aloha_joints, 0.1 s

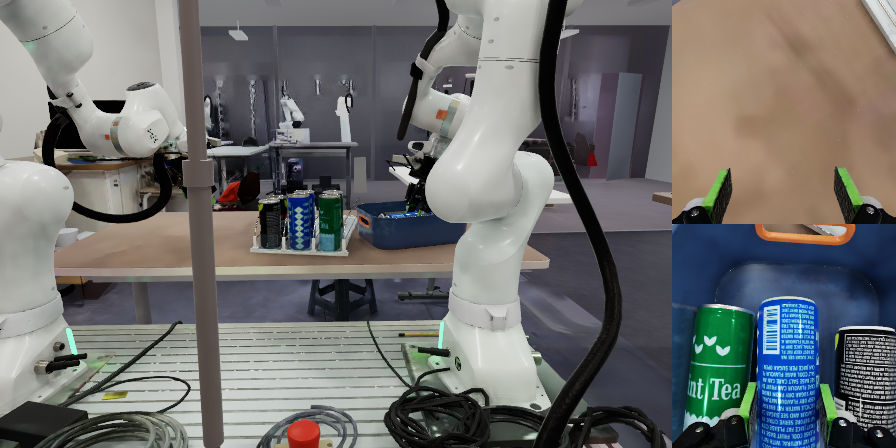R joints 34 -7 -39 -140 21 123 -127, 429 -365 56, -14 39 -91, 94 35 0, 53. L joints -21 -17 -1 -158 -1 171 13, 470 223 104, 48 -18 -86, -54 -83 -12, 84. Camera -707 -141 320, 97 -1 -24, -1 -100 -1
[-0.369, -0.296, -0.025, -2.750, -0.013, 2.987, 0.234, 1.00, 0.596, -0.126, -0.676, -2.443, 0.358, 2.145, -2.223, 0.62]

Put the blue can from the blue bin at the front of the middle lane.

[-0.369, -0.296, -0.025, -2.750, -0.013, 2.987, 0.234, 1.00, 0.596, -0.242, -0.591, -2.390, 0.166, 2.014, -2.063, 0.15]
